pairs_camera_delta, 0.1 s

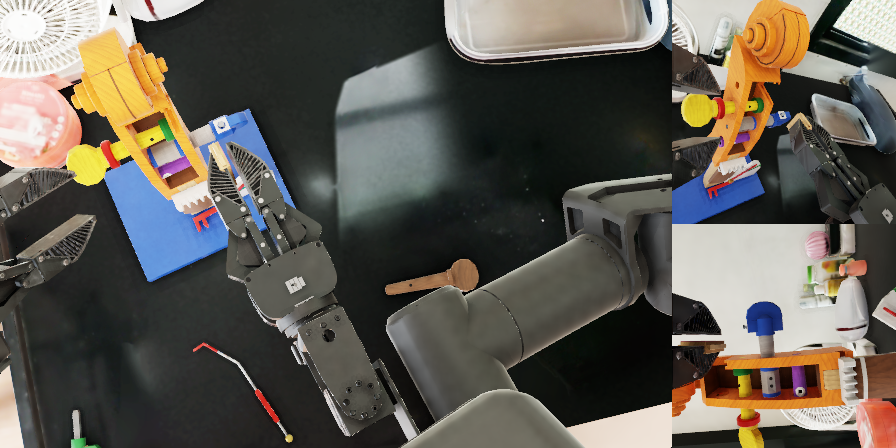R -105 -56 698, -47 -86 21, -88 44 -18, 10. L -234 -20 661, 51 -51 69, 25 86 45, 41. Camera 928, 0 -18 -98

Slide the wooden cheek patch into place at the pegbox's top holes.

R: position x=-12 y=-1 z=-5 rotation rx=+1.6 ry=+1.8 rz=+0.8 grip=-10 | L: position x=-1 y=+0 z=+1 rotation rx=-0.2 ry=+0.1 rz=+0.0 grip=+1
